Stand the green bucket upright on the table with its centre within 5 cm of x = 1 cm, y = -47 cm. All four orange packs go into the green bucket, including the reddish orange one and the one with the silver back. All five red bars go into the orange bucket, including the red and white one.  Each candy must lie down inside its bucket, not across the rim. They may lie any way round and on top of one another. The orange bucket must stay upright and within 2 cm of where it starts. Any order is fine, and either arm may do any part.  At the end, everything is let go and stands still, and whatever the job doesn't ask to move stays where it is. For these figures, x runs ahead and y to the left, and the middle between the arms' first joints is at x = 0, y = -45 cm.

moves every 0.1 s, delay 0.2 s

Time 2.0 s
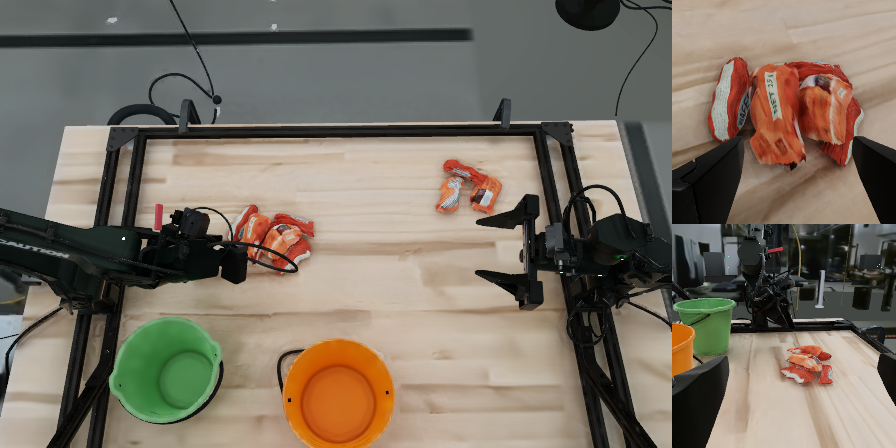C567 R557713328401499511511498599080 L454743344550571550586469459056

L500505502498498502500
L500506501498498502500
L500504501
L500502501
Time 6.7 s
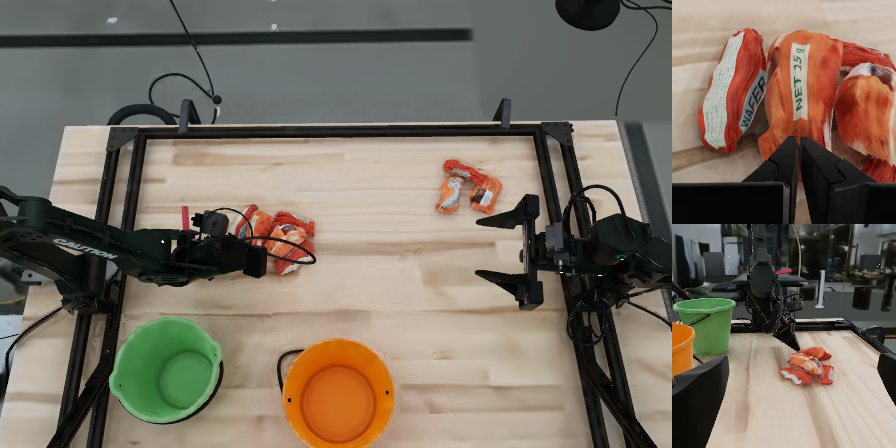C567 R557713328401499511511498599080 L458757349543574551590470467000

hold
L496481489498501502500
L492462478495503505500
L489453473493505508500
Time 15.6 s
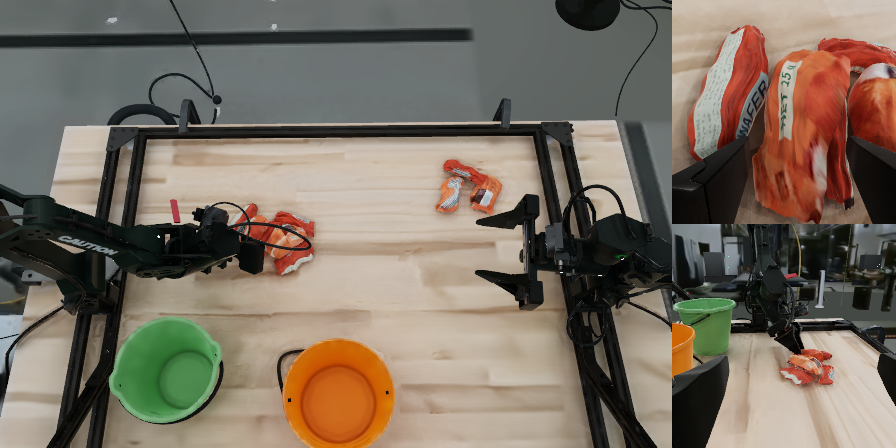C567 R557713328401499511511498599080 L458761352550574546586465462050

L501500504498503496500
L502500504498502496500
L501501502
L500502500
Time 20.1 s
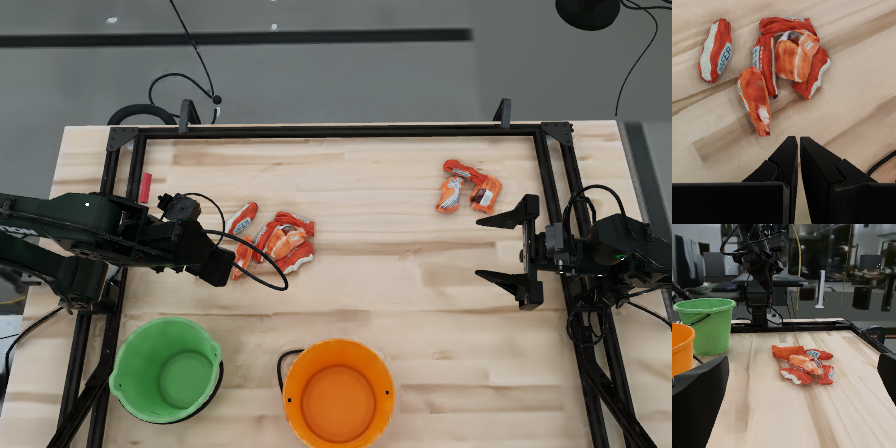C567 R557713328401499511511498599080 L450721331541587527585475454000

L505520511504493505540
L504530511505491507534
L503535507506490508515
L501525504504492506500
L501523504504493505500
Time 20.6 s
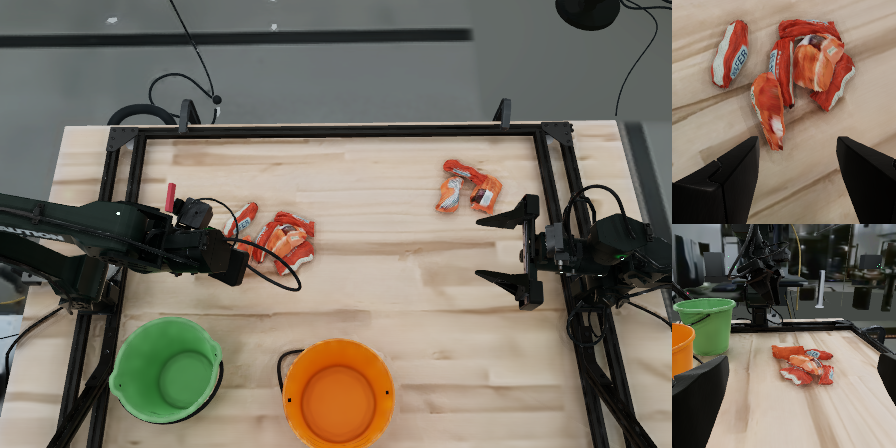C567 R557713328401499511511498599080 L452731334529588536591486462042

L501525504504493506500
L501526504504493506500
L500514502503495503500
L500511502502497502500
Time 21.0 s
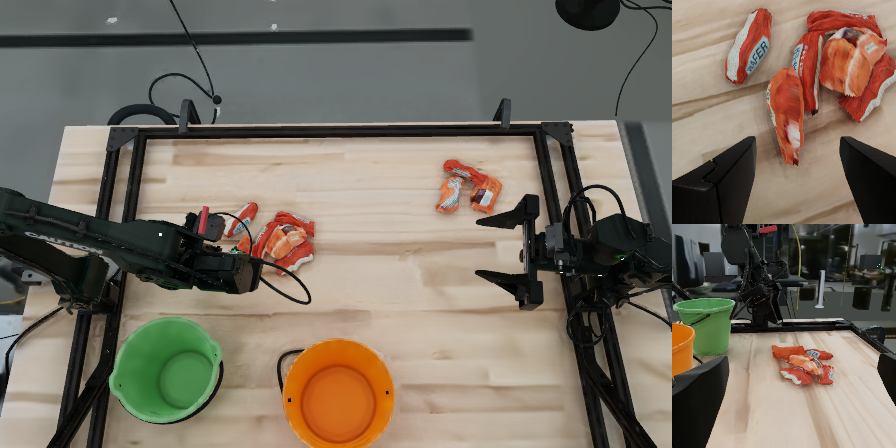C567 R557713328401499511511498599080 L452741336519588544595495471043

L501513502502497502500
L501514502501497502500
L500510501501498502500
L500508501501498502500
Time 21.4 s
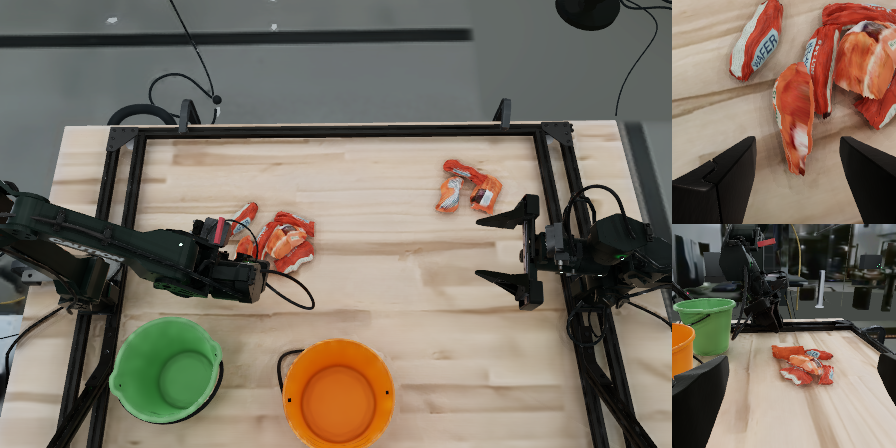C567 R557713328401499511511498599080 L453746337514587547597498475043

L500507501
L500506501501498501500
L500506500
L501505501
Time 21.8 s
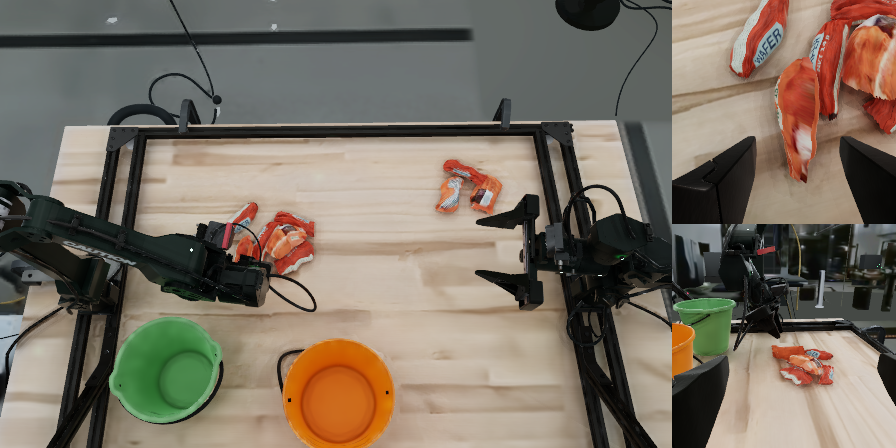C567 R557713328401499511511498599080 L452748337511587548597500476043

L500505501501499501500
L500504501
L500502500
hold
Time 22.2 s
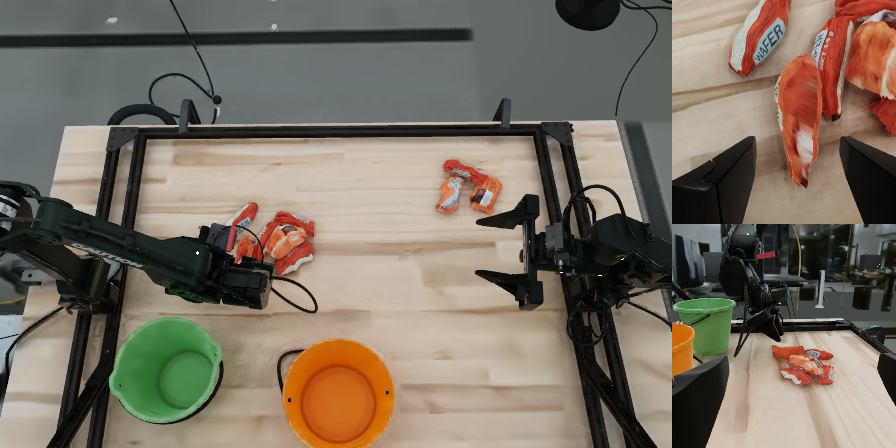C567 R557713328401499511511498599080 L453750337510587549597502478043

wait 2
L500502501
L501504502
L500505503
L500504502
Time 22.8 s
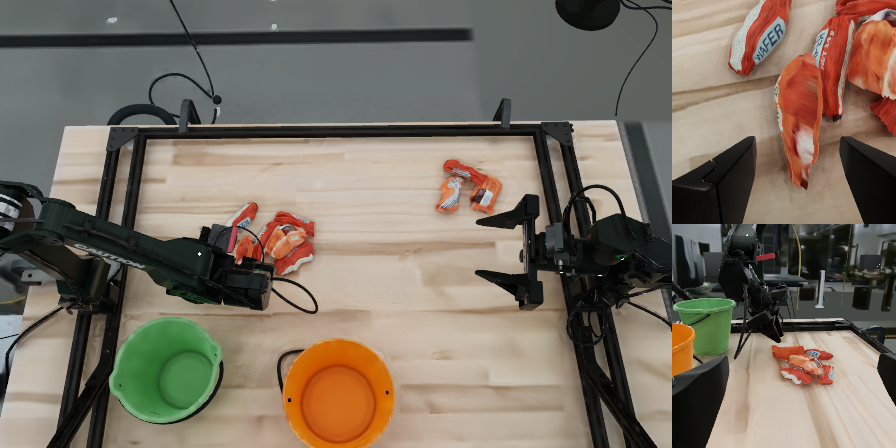C567 R557713328401499511511498599080 L453751337510587549598501478043

L500504502
L501504502
L501505502
L501504502
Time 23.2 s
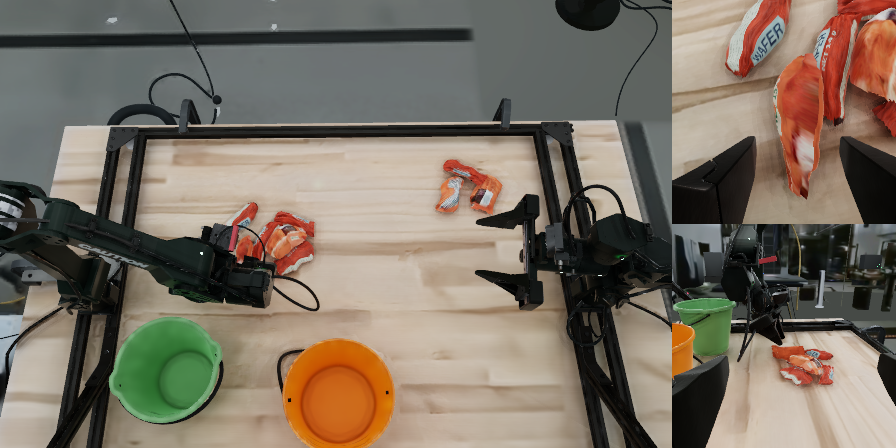C567 R557713328401499511511498599080 L453753338510587549598501478043

L500504502
L500504502
L500505502
L500504502
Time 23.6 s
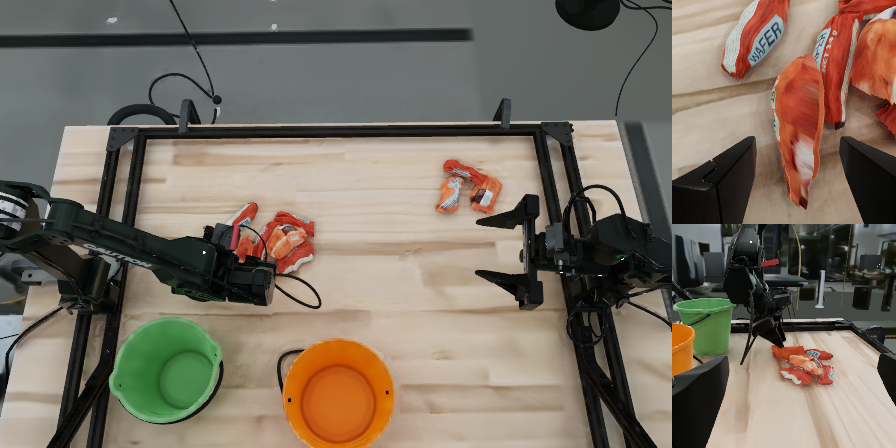C567 R557713328401499511511498599080 L454754339510587549598501478043

L500505502
L500505502
L501505501
L500505501
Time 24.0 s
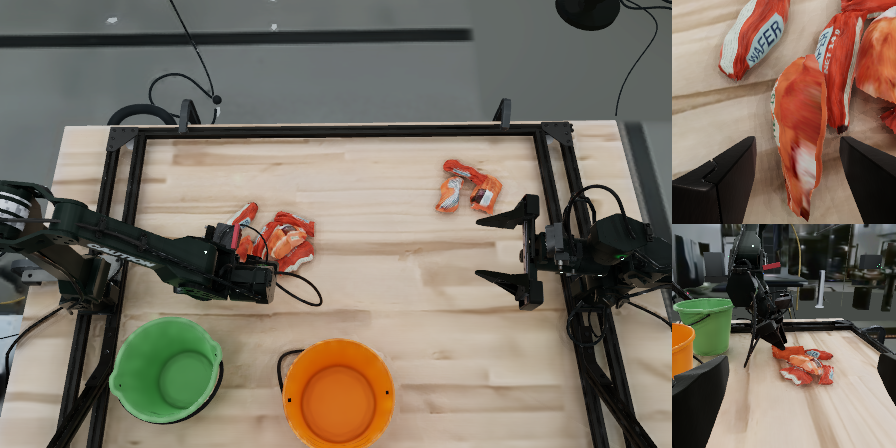C567 R557713328401499511511498599080 L454756340510587549598501478043

L500505501
L499505501
L500505501
L500504501
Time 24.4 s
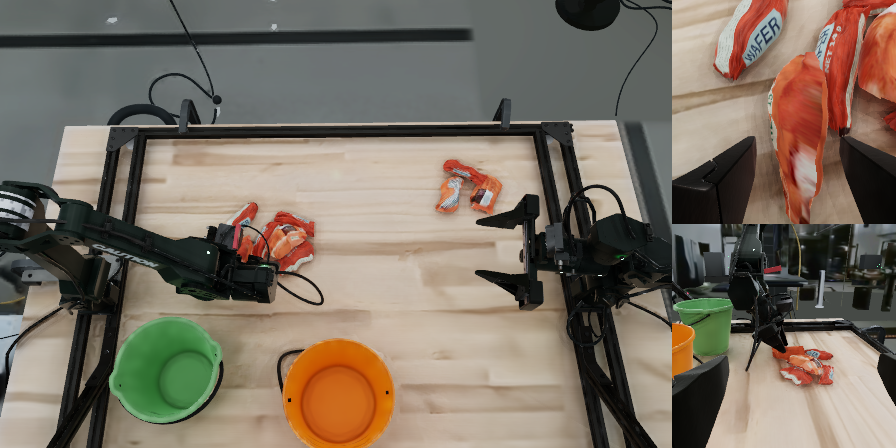C567 R557713328401499511511498599080 L454758340510586549598501478043

L500505501
L500505501
L499505501
L500505501
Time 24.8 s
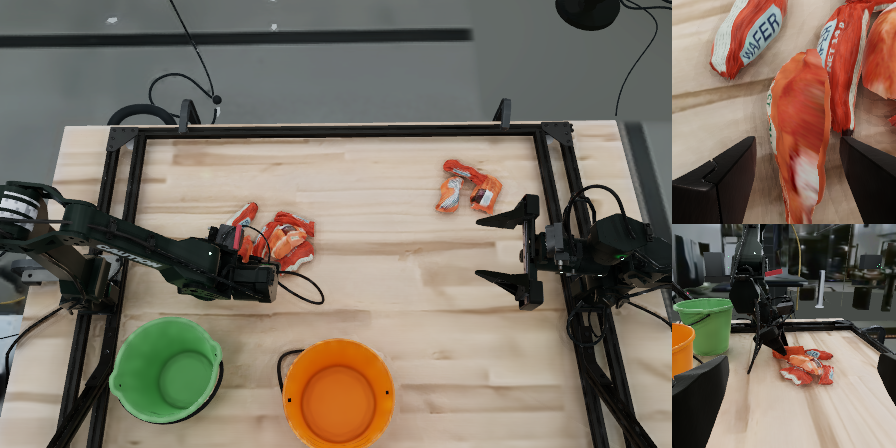C567 R557713328401499511511498599080 L454760341510586549598501478043

L500505500
L500505500
L499505500
L500505501
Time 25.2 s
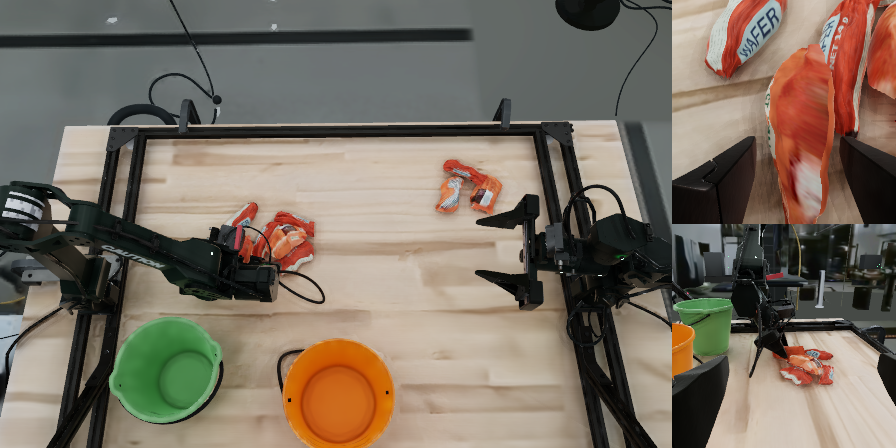C567 R557713328401499511511498599080 L454761341510587549598501478043

L500503501
hold
hold
hold
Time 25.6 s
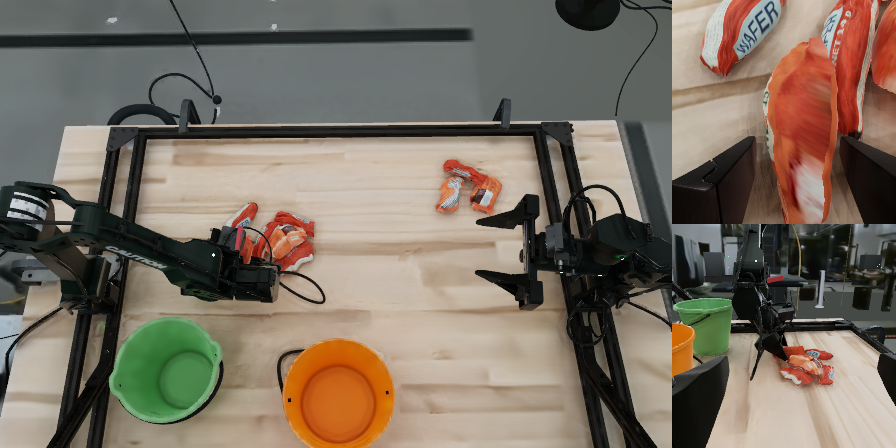C567 R557713328401499511511498599080 L454763342510586549598501478043

L500500499500500500460
L500500500500500500460
L500500500500500500470
L500500500500500500480
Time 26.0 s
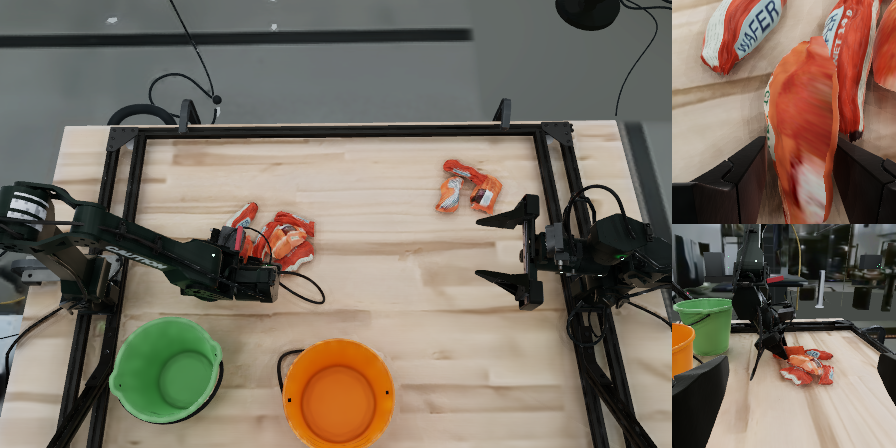C567 R557713328401499511511498599080 L454763341510587549598501478021

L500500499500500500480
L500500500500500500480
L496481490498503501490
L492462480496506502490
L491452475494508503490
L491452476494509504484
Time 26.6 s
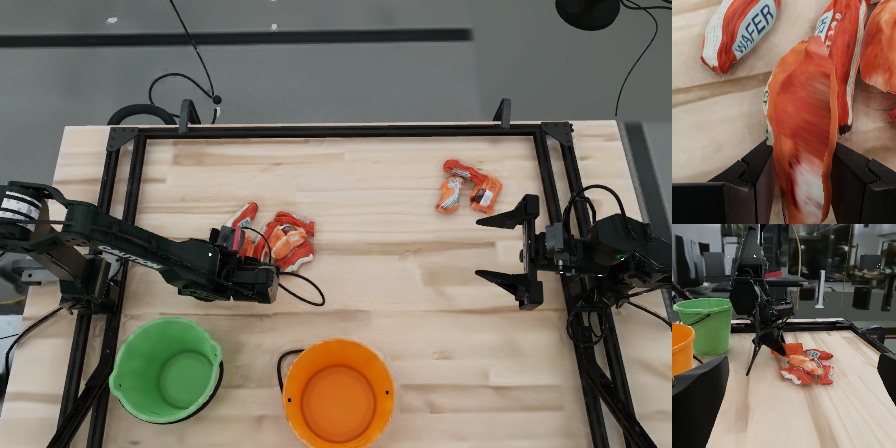C567 R557713328401499511511498599080 L453756338511588546596502474017

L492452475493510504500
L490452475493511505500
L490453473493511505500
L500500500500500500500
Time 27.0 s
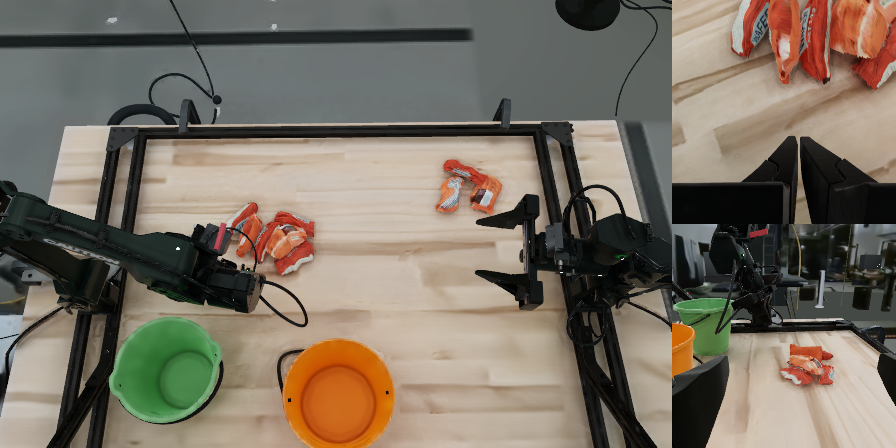C567 R557713328401499511511498599080 L449736328510592537592505461000

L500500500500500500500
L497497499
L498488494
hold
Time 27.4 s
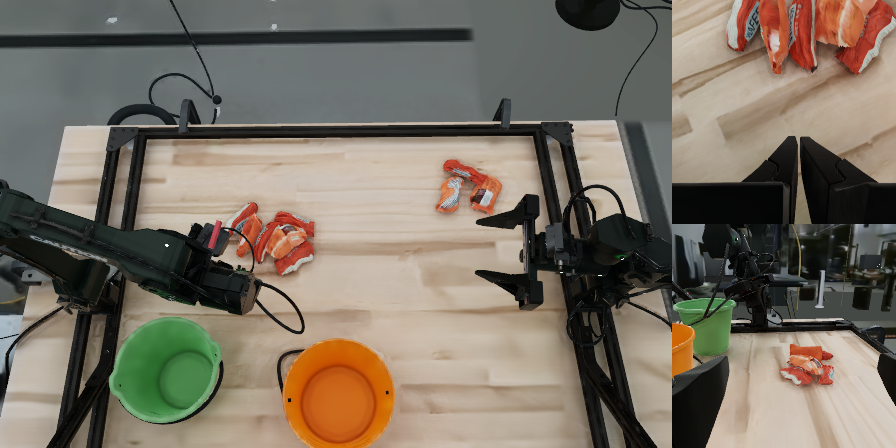C567 R557713328401499511511498599080 L448731325509594534590507457000

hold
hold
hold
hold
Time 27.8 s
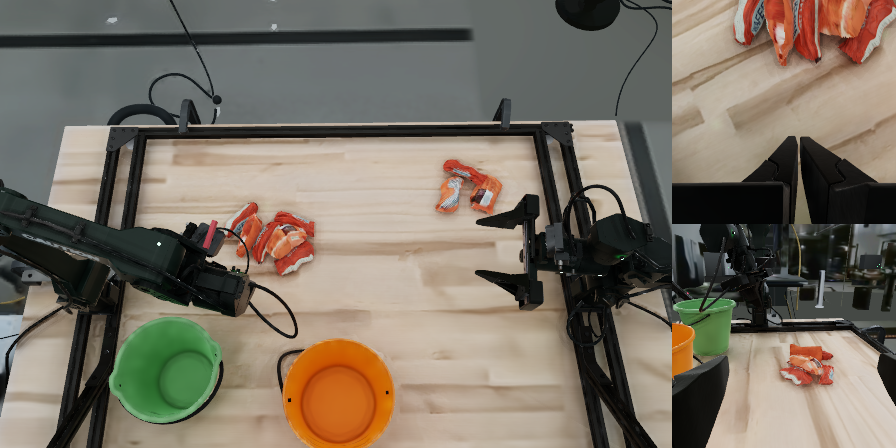C567 R557713328401499511511498599080 L448731325510593534590506458000

L499501515504502497540
L496501530508504494540
L495502528507504495534
L497510524508504494515
L496518526510505493500
L496517523509505494500
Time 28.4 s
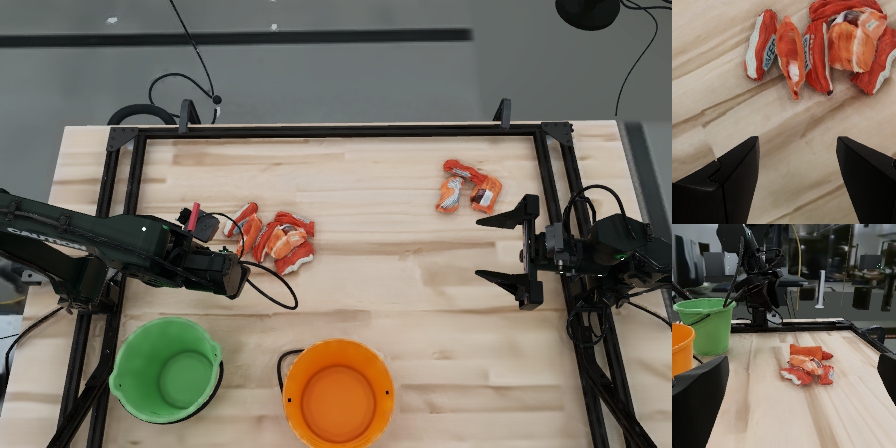C567 R557713328401499511511498599080 L447733335519589542588503453042

L497518522509506494500
L498520522509505493500
L497519521509504493500
L498510511505503496500
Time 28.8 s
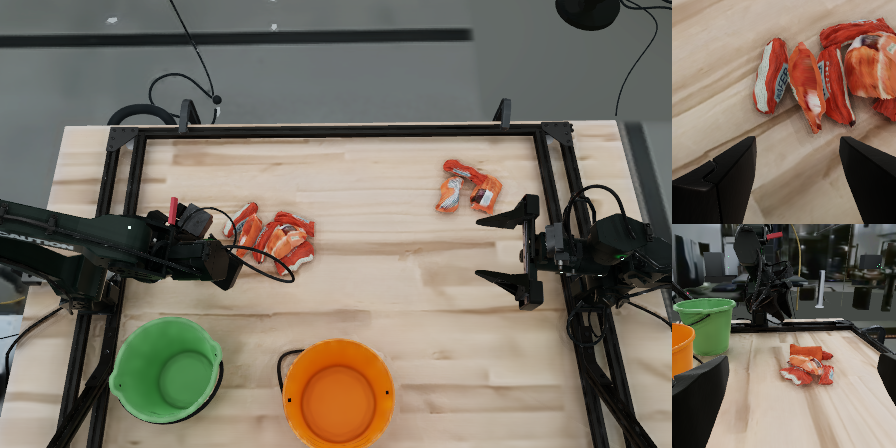C567 R557713328401499511511498599080 L446741345531580551585502447043

L498509509504502498500
L499509510503502498500
L498510510503502498500
L498509508503502498500
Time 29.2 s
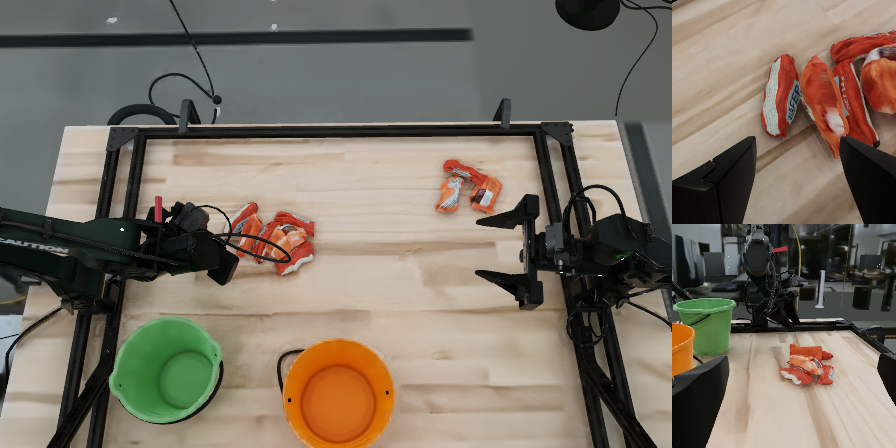C567 R557713328401499511511498599080 L445745350536575555583501444043

L499507506503501498500
L499505505
L499504504501501499500
L499504504
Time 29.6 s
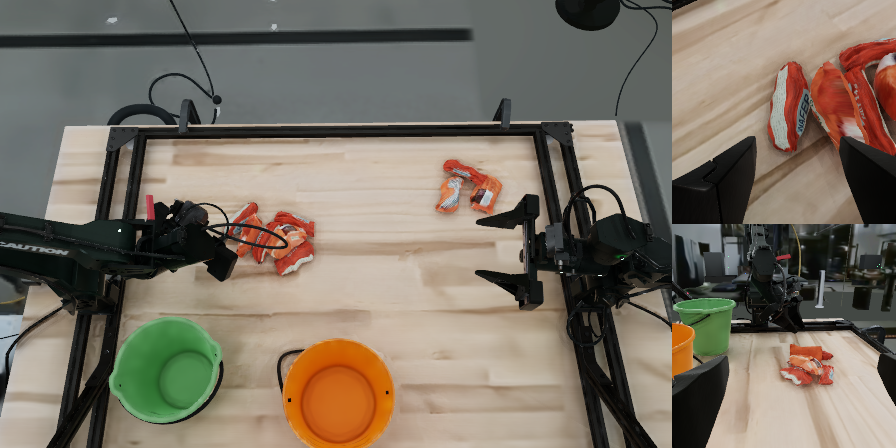C567 R557713328401499511511498599080 L445748353539572557582501442043

L499505504501501499500
L500504503502501499500
L499504503
L500502502
